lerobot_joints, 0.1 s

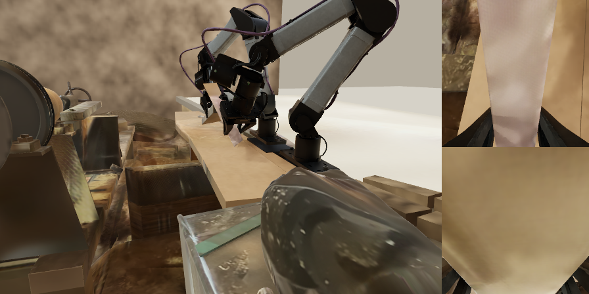R joints -58 100 66 -79 -15 34, 148 -301 107, 2 46 -89, -100 8 3, 75. L joints -22 58 28 -39 28 54, 160 -5 98, 12 -56 -82, -99 -17 -3, 37. Camera 356 782 263, -19 -95 -25, -98 20 -1
{"right_j1.pos": -57.9, "right_j2.pos": 99.8, "right_j3.pos": 66.4, "right_j4.pos": -79.5, "right_j5.pos": -14.8, "right_j6.pos": 34.2, "right_grip.pos": 83, "left_j1.pos": -21.7, "left_j2.pos": 57.9, "left_j3.pos": 28.2, "left_j4.pos": -38.7, "left_j5.pos": 28.3, "left_j6.pos": 53.6, "left_grip.pos": 42}

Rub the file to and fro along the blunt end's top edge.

{"right_j1.pos": -57.9, "right_j2.pos": 99.9, "right_j3.pos": 66.5, "right_j4.pos": -79.7, "right_j5.pos": -14.9, "right_j6.pos": 33.7, "right_grip.pos": 38, "left_j1.pos": -34.4, "left_j2.pos": 61.2, "left_j3.pos": 33.8, "left_j4.pos": -40.1, "left_j5.pos": 20.9, "left_j6.pos": 39.2, "left_grip.pos": 38}
